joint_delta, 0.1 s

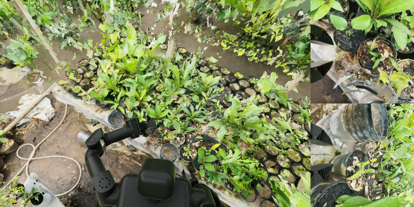R joints 42 -53 30 -113 -25 -20 -29, 246 -228 108, 88 21 -43, 24 -97 0, 37. L joints -70 37 -80 -102 35 70 -26, 507 110 183, 24 -21 -95, -94 -31 -17, 32. Camera -86 -2 1504, 56 4 -83, 8 -100 1

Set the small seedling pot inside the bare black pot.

R500500500500500500500501 L461457440528467476445501
